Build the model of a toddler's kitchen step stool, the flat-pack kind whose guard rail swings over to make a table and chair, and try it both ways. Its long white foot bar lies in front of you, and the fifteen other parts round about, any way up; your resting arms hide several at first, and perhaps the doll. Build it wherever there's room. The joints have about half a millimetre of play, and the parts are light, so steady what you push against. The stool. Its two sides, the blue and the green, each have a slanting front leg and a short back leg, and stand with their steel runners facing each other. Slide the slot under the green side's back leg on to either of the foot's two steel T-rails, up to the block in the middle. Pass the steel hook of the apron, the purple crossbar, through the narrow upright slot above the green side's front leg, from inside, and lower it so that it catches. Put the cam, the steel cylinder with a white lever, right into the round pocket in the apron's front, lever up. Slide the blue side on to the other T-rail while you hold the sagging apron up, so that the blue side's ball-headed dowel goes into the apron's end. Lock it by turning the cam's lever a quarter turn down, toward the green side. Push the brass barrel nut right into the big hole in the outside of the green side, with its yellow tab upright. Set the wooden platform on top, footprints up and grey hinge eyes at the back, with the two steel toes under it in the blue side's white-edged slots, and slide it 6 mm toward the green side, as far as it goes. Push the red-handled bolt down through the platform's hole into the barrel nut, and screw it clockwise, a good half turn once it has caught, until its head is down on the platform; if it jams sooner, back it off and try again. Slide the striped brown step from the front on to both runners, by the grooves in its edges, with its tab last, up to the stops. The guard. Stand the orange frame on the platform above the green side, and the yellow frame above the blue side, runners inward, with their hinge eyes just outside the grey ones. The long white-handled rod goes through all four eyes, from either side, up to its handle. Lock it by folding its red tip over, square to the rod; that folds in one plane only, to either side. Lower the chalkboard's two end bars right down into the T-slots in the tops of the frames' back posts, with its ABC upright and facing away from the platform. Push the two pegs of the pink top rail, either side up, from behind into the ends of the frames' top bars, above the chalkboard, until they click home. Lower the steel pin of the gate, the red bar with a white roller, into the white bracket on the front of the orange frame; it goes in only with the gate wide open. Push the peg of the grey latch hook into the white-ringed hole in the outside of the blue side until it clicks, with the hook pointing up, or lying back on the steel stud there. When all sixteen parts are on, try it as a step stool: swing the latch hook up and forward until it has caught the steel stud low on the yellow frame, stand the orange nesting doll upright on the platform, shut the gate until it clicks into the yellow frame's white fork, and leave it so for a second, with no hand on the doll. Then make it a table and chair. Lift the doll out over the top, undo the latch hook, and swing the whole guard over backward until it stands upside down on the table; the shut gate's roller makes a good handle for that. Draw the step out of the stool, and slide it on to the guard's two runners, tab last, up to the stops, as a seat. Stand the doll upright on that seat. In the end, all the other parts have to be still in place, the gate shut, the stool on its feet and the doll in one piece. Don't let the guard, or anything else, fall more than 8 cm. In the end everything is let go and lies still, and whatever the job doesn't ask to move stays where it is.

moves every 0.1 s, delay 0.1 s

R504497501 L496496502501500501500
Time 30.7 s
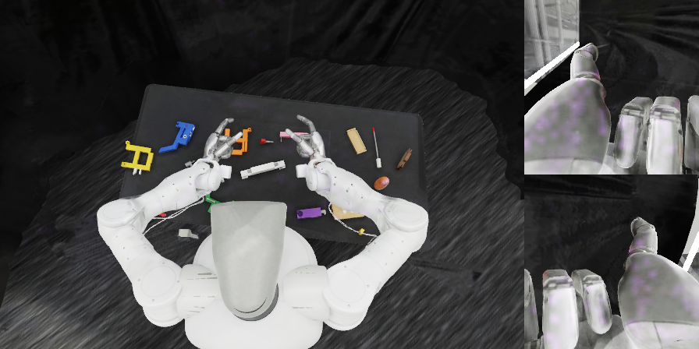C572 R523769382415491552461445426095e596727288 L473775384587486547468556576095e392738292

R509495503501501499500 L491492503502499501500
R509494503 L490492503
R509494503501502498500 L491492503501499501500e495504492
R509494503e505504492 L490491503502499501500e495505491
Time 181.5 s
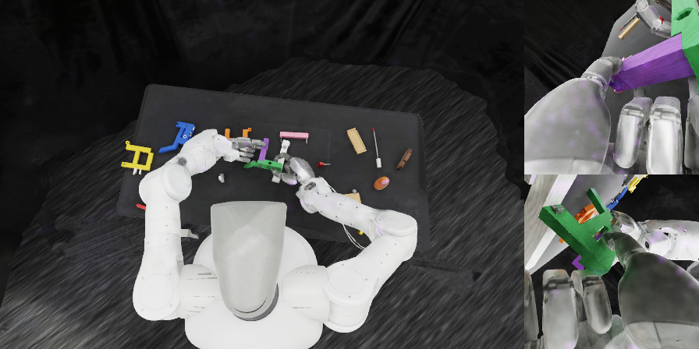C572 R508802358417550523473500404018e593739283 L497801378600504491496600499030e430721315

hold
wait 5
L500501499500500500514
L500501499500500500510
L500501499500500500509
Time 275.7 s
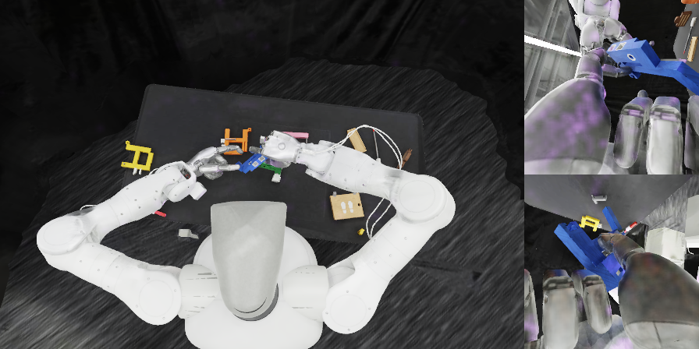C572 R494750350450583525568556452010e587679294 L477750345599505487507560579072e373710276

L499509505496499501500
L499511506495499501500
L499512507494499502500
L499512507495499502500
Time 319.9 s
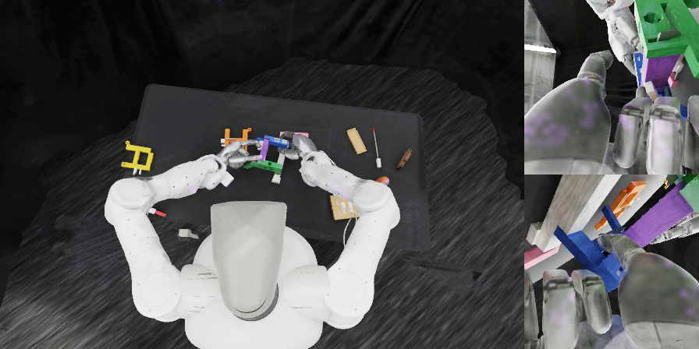C572 R513808383426563523468497405009e577729302 L493792368598519496492555583056e402725305

L499511494497500502500
L499512494497500502500e498508497
L499512494497501502500e498508496
L499512495497501502500
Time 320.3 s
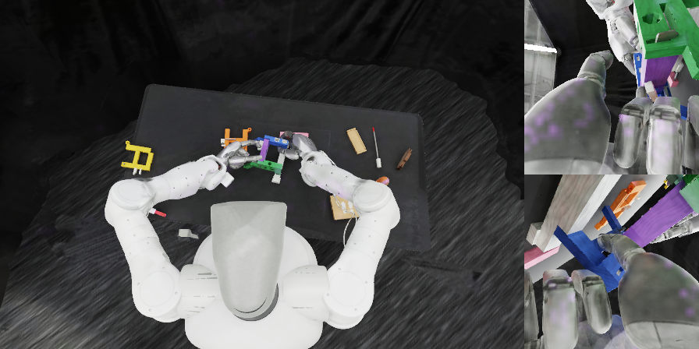C572 R513808383426563523468497405009e577729302 L493792368598519497492555583056e401727304

L499511495497500502500
L499511494497500502500
L499511495497500502500
L499510495497501502500
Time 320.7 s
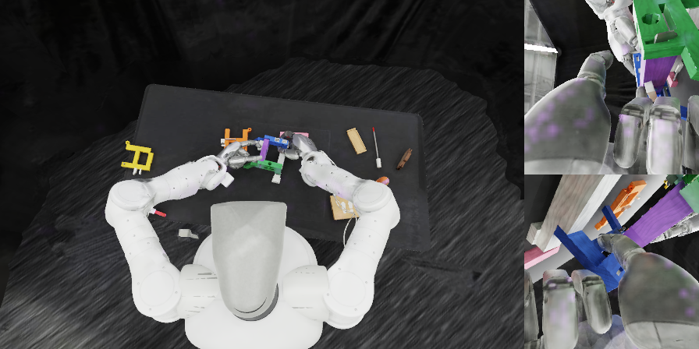C572 R514808383426563523468497405009e577729302 L493792368598519497492555583056e401727304

L499510495497501503500
L499511494497500503500
L499511494497500502500
L499510495497501502500
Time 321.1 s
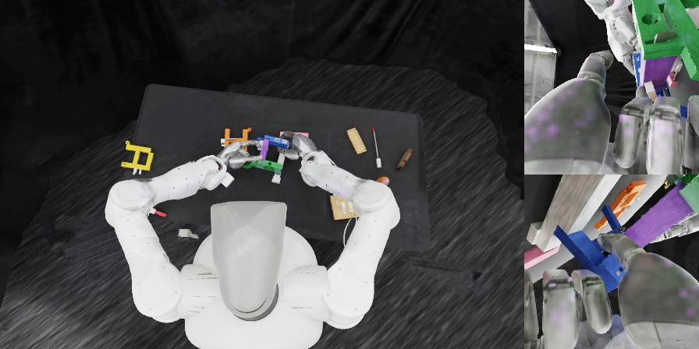C572 R514808383426563523468497405009e577729302 L493792368598519497492554583056e401727304

L499510495497501502500
L499510495497500502500
L499510495497500502500
L499510495497501502500
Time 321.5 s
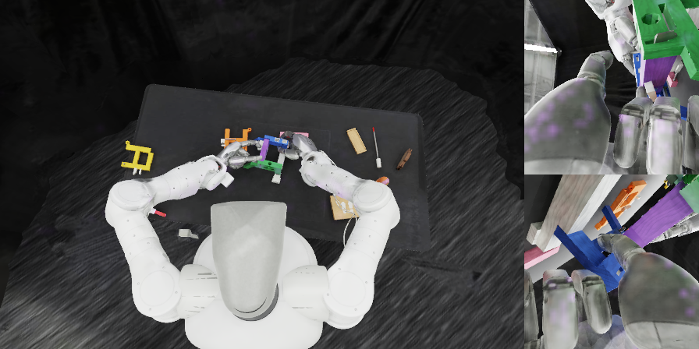C572 R514808383426563523468497405009e577729302 L493792368598519497492555583056e401727304

L498509494497501502500
L498507494497500503500
L494503496497500503500
L491499497498501502500
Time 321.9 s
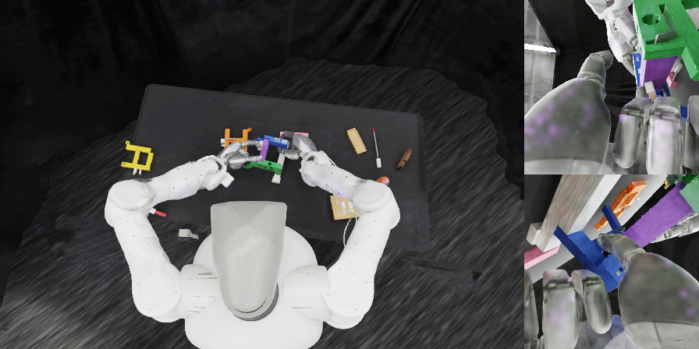C572 R513808383426563523468497405009e577729302 L492792368598520497492555583056e401727304

L493501498
L492499501
L489495503
L491495502
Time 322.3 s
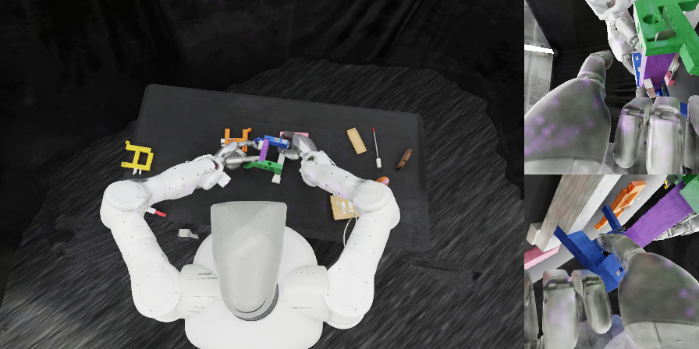C572 R513808383426563523468497405009e577729302 L489791367598521495492557582056e399725303

L496496501
L497497501
L498498501
hold
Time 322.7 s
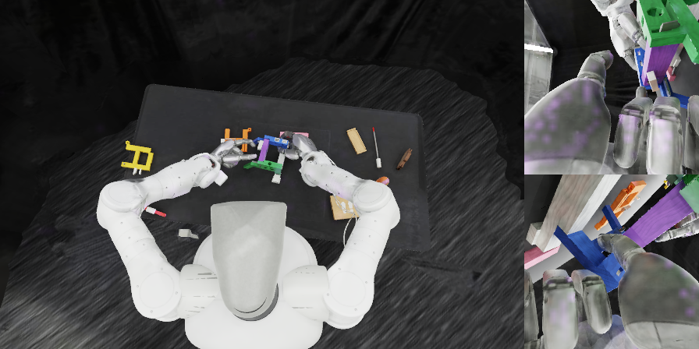C572 R513808383426563523468497405009e577729302 L487790368598522495491557582056e397723302

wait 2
L503496500
L506492500
L508490501
L509489502
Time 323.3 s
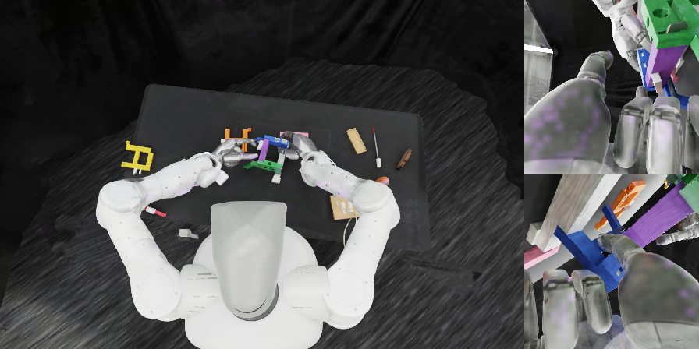C572 R513808383426563523468497405009e577729302 L489788368597522495491557582056e397723303

L510488502
L506492501
L505494501
L506493501
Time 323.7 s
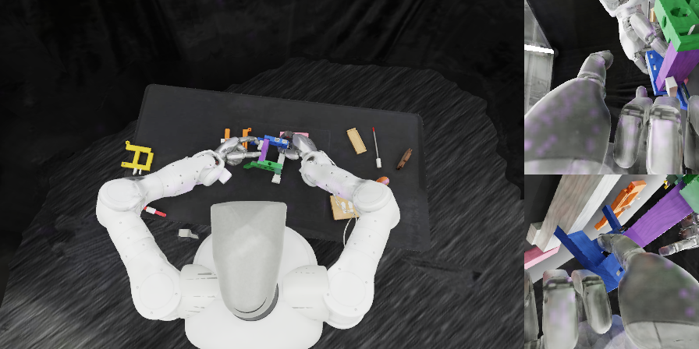C572 R513808383426563523468497405009e577729302 L492784369597522495491557582056e398721303

L505494501
L502498500
hold
hold
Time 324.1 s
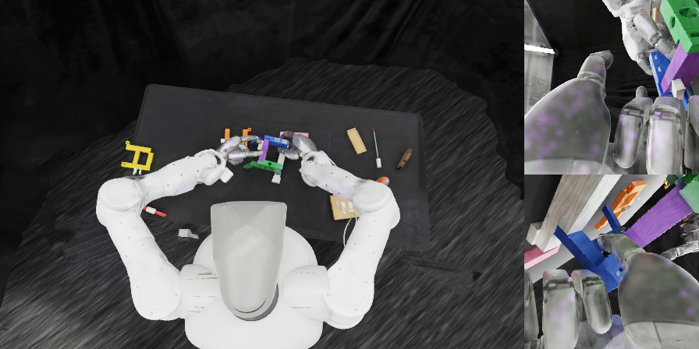C572 R513808383426563523468497405009e577729302 L493782369597522495491557582056e398721304

hold
L499505501
L499511502
L500508500
L501507499
L500509500
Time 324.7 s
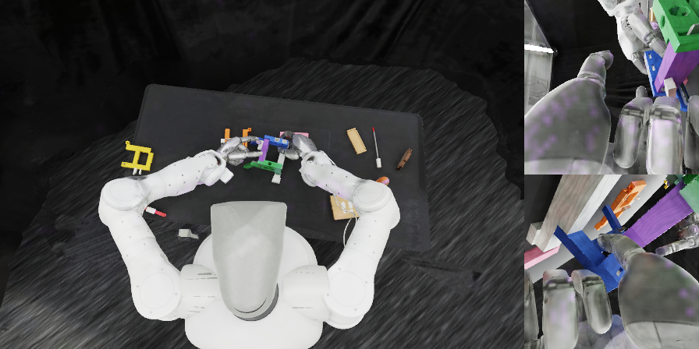C572 R513808383426563523468497405009e577729302 L493785369598522496491557582056e399722304

L500510500
L500509500
L500506500
L500505498
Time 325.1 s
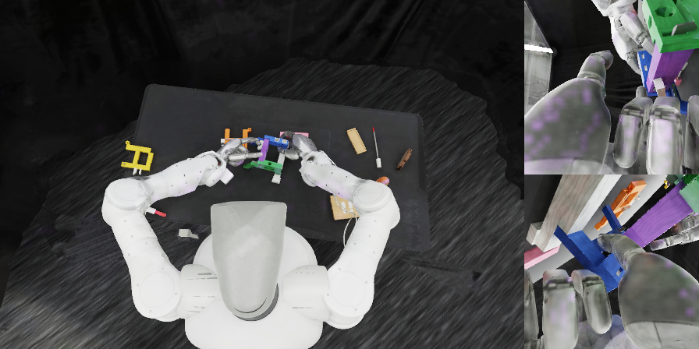C572 R513808383426563523468497405009e577729302 L493789370598522496491557582056e400724304

L500506497
L500506497
L500504498
L500504498
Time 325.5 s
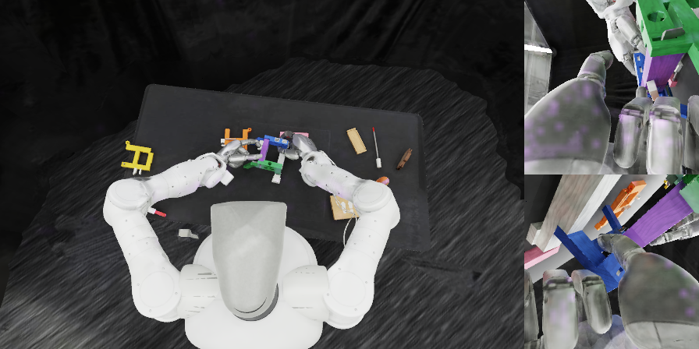C572 R513808383426563523468497405009e577729302 L493791369598522495491557582056e401725304

L500504498
L500504497
L500505497
L500506496
